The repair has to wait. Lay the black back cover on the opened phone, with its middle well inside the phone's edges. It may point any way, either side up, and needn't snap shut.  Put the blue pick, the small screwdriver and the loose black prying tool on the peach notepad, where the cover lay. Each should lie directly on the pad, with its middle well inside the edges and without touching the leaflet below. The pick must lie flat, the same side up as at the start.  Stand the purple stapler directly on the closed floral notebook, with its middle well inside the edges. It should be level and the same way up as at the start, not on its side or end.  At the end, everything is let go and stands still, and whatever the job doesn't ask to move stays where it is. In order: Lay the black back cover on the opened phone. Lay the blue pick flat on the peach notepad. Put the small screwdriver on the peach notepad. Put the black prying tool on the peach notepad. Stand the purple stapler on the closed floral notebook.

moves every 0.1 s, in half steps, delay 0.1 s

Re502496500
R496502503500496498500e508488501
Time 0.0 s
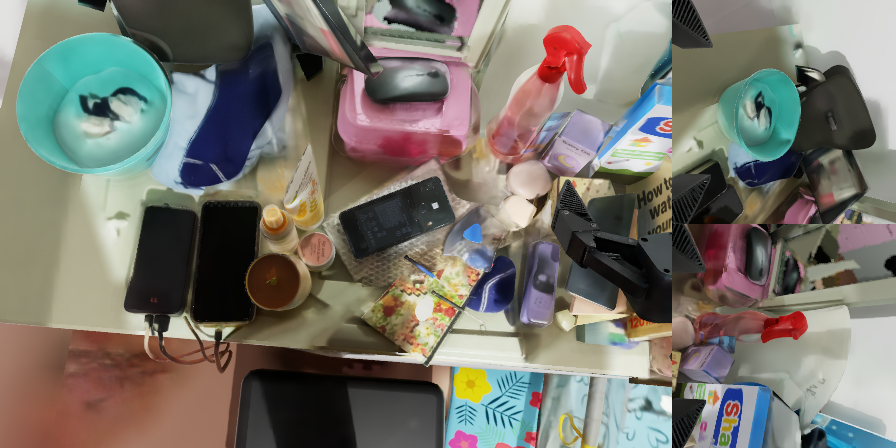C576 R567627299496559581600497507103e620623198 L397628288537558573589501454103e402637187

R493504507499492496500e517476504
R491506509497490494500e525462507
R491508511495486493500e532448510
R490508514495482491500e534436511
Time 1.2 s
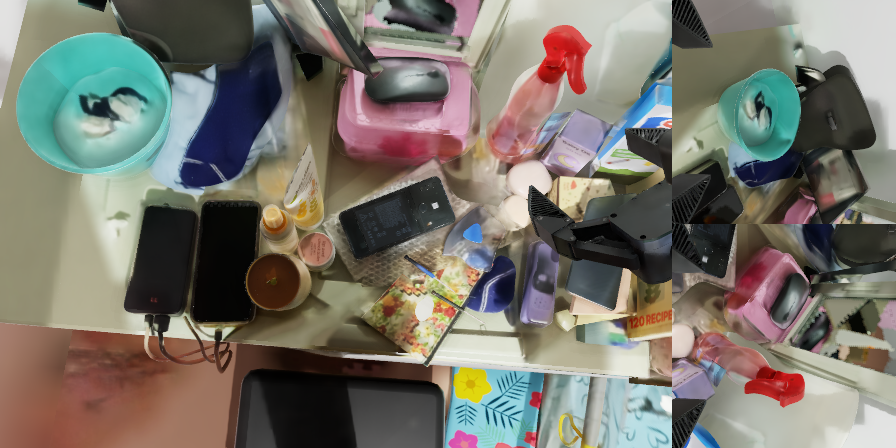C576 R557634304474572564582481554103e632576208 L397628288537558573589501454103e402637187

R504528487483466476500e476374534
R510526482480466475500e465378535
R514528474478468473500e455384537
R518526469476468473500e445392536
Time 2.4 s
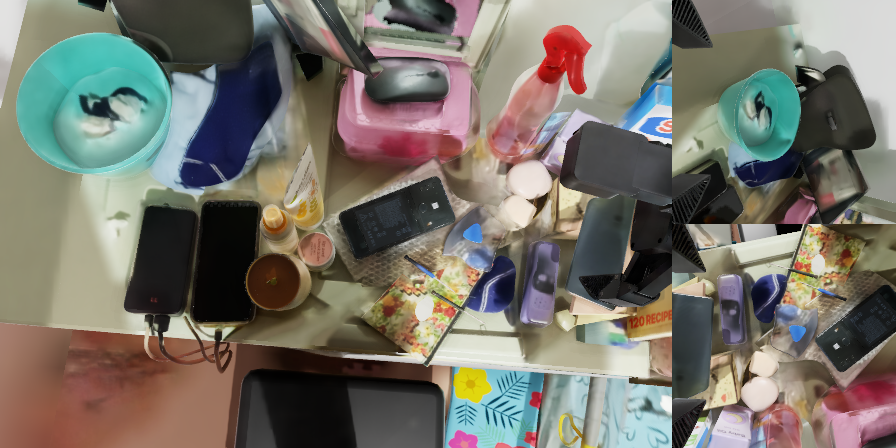C576 R569644285495600506526495596103e602524225 L397628288537558573589501454103e402637187

R522498485488494488500e467482511
R513498490493496493500e481490507
R505500495e492496503
hold
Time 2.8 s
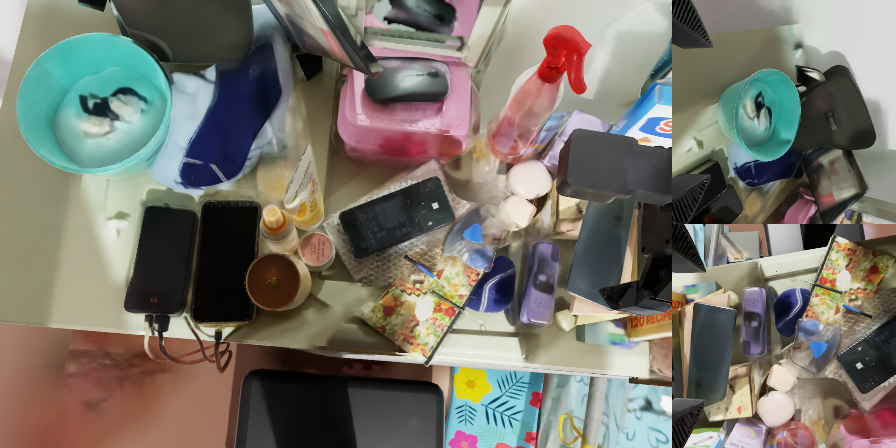C576 R572644283500600500523500597103e597521227 L397628288537558573589501454103e402637187

hold
hold
hold
R500500500500458500464
R500500500500418500464
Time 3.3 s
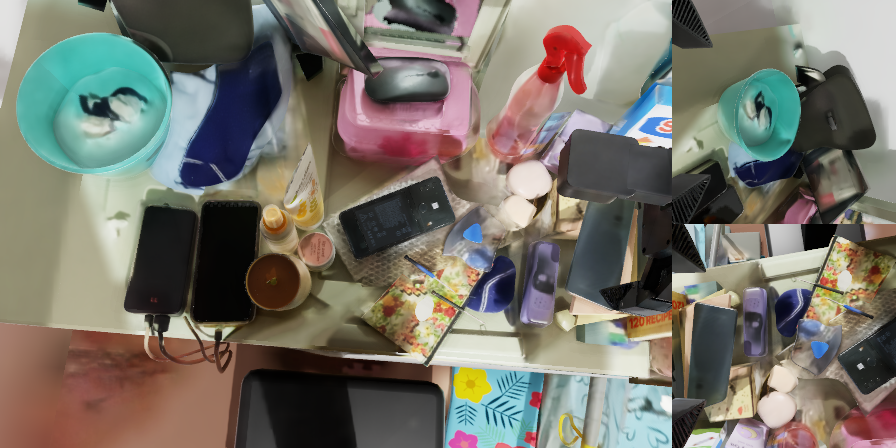C576 R572644283501600501516499599101e598521227 L397628288537558573589501454103e402637187

R495502493498406502469
R497502494498406502485
R499500496498406502500
R500502498498406502500
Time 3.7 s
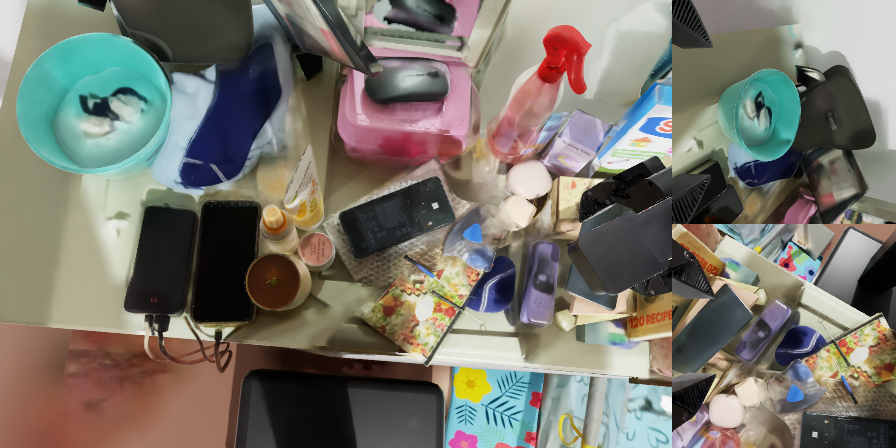C576 R572643283501600501441500581068e606527225 L397628288537558573589501454103e402637187

R500502500498406502500
R498502500498406502500
R496502503500448502500
R494502503500488502500
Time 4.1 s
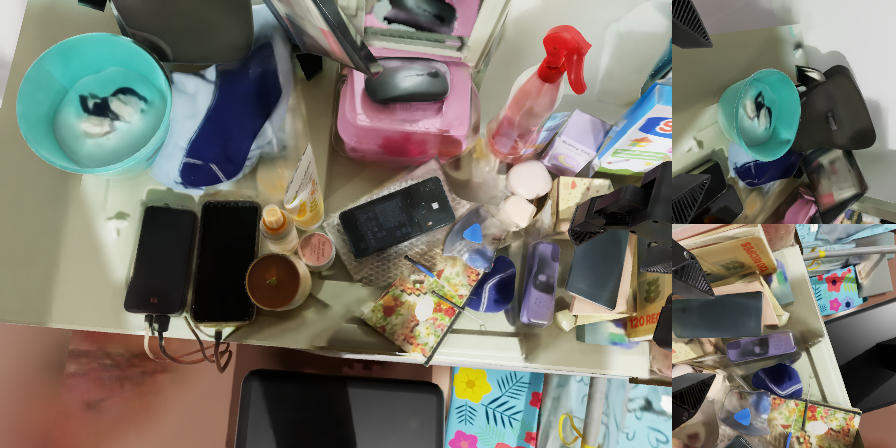C576 R572644282500600500406500534068e610532228 L397628288537558573589501454103e402637187

hold
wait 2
R503510504498500498500e500506512
R518536510494500489500e499520536
R534566515491500479500e498538561
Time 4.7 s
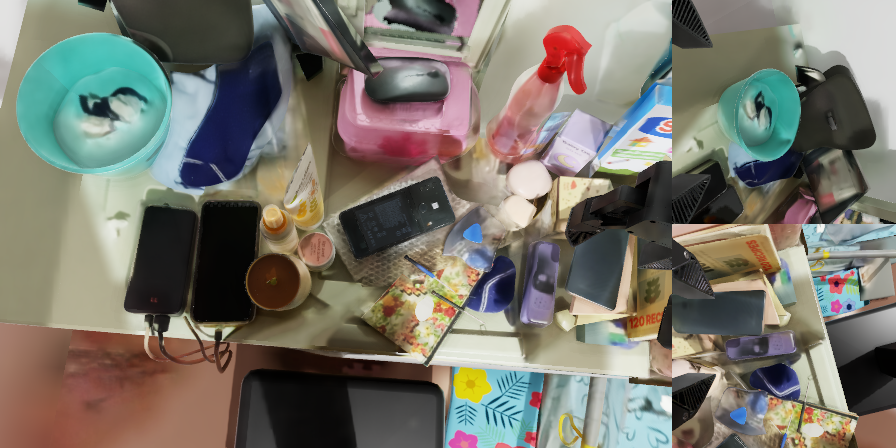C576 R573645283502600500406502534068e610534230 L397628288537558573589501454103e402637187

R536588513488500475500e499554577
R533594507488500475500e499564577
R522584501489500481500e499562563
R512558496492500489500e500546540
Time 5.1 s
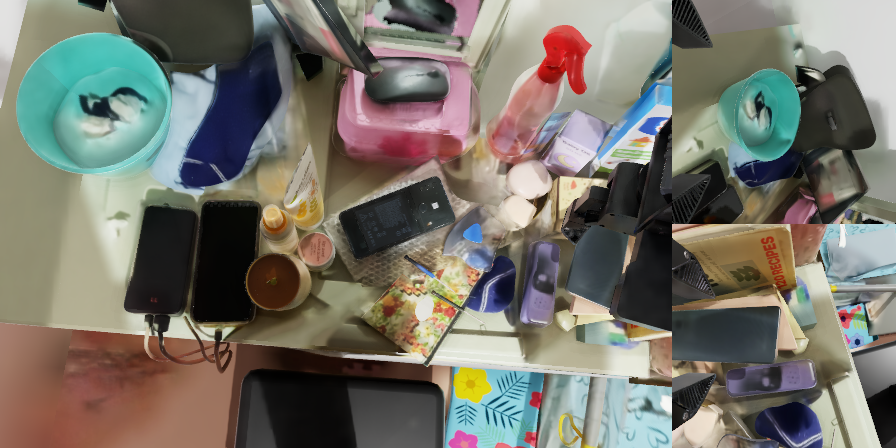C576 R580661287519598494408520534068e610543243 L397628288537558573589501454103e402637187

R503526495495500497500e501522518
R500506498
hold
hold
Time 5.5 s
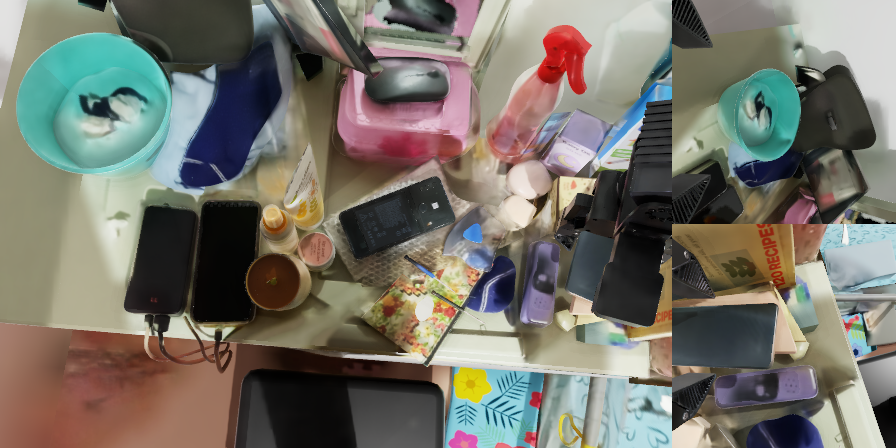C576 R581666286522597492409524533068e610548247 L397628288537558573589501454103e402637187

hold
R500506498
R502512500
R502514500
R502508500
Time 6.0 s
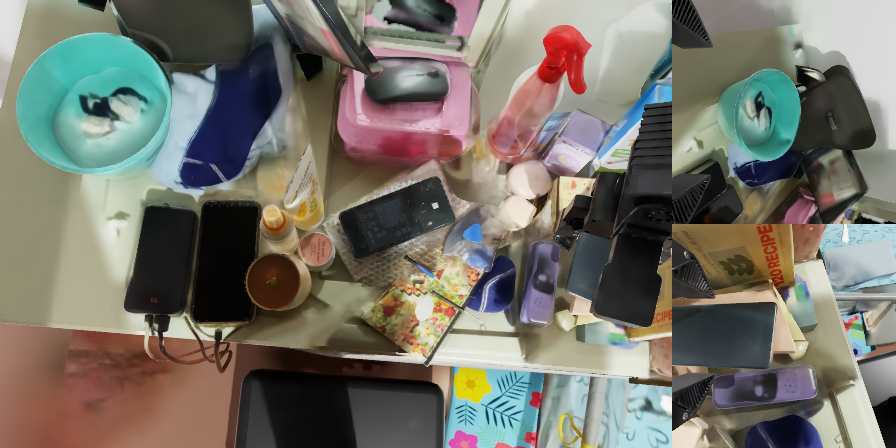C576 R581668286522597491409524533068e610548247 L397628288537558573589501454103e402637187

R502508500
R504510499
R504510497
R504508497
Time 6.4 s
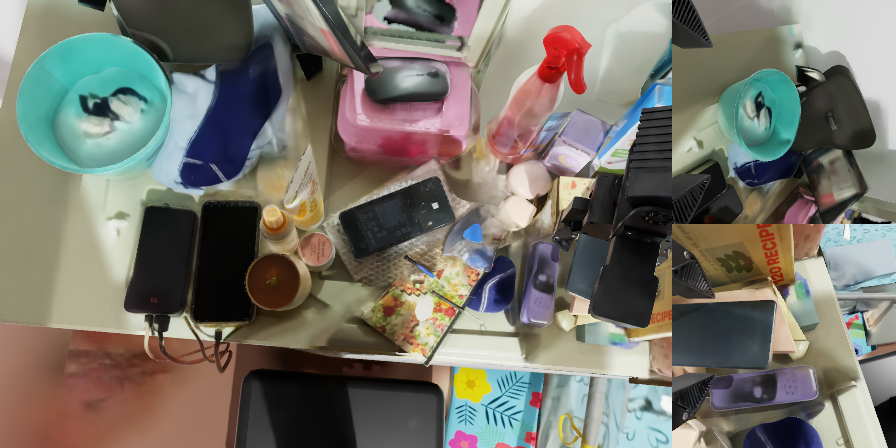C576 R582669286522597491409524533068e610549248 L397628288537558573589501454103e402637187

R502508500
R502508498
R496502503504502512500
R490496503507502521500
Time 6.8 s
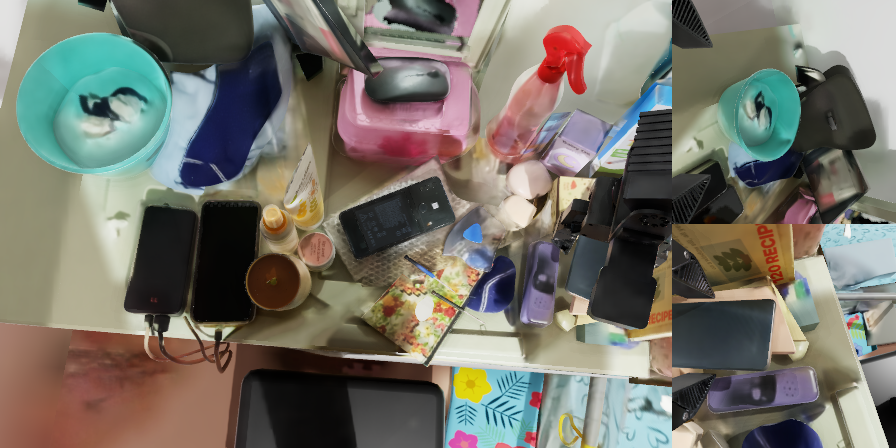C576 R582670286520598492408522533068e611550247 L397628288537558573589501454103e402637187

R491492505510502527500
R489490508510500527500
R495492505506502515500
R501496504
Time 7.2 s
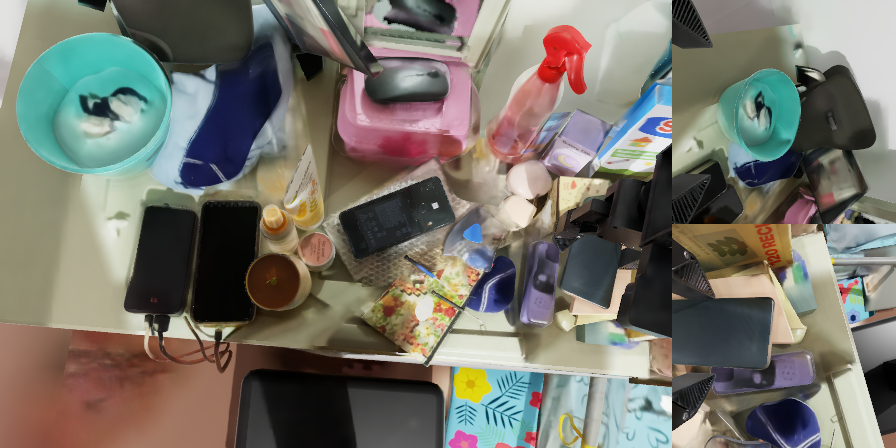C576 R579669287503600497406504535068e618552240 L397628288537558573589501454103e402637187

hold
hold
hold
R500500500500500500460
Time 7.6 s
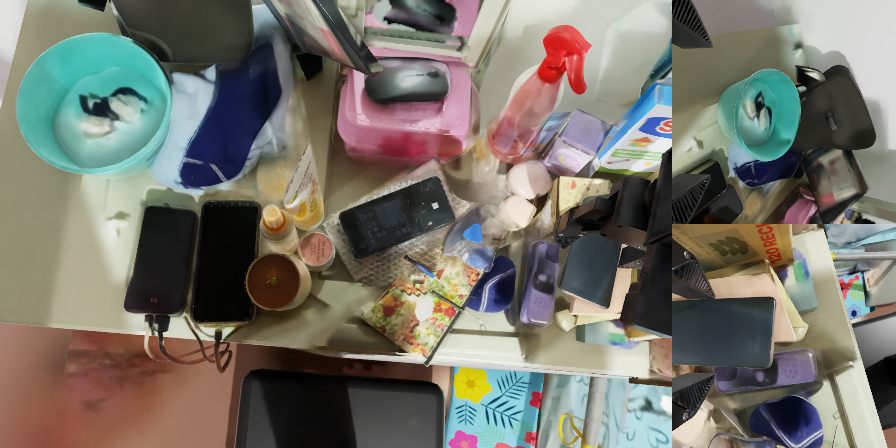C576 R579669287503600498406504535068e619553239 L397628288537558573589501454103e402637187

R500500500500500500460
R500500500500500500460
R500500500500500500460
R500500500500500500460
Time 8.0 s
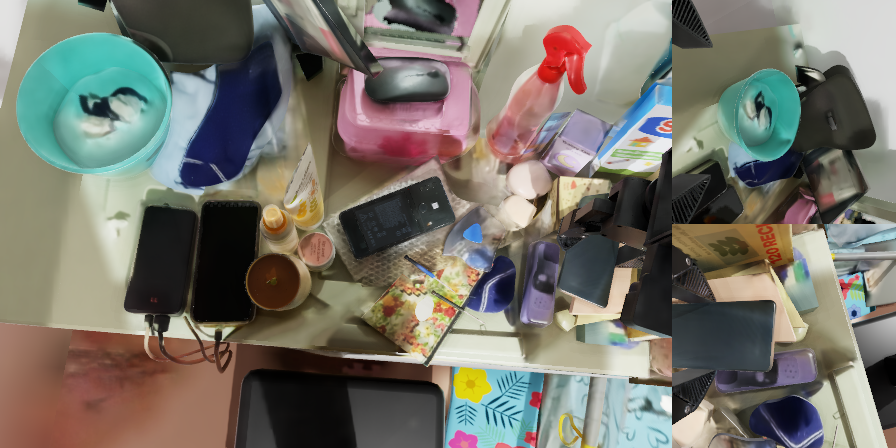C576 R579669287503600498406503535060e619553239 L397628288537558573589501454103e402637187

R498488498
R497476494
R495470495
R495470495
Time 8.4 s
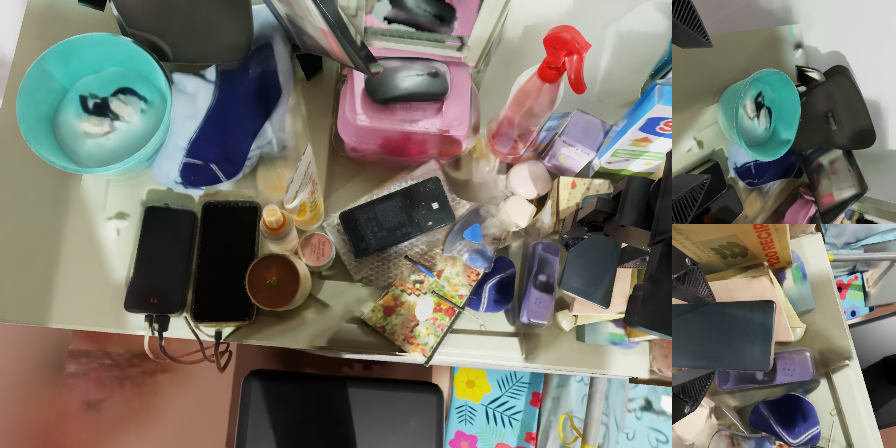C576 R579665286503600498406503535060e619551237 L397628288537558573589501454103e402637187

R497470492
R497480494
R495482493
R492480487
